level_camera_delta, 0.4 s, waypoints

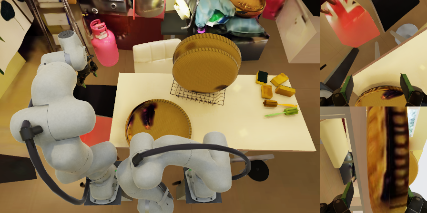R -4 1180 293, 5 0 100, 1 -100 -1, 88. L -399 924 674, 0 100 0, 57 0 82, 87. Camera 1193, 1 88 48, 100 -2 0

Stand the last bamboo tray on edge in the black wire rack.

R504489509500500499500 L500500500500500500501
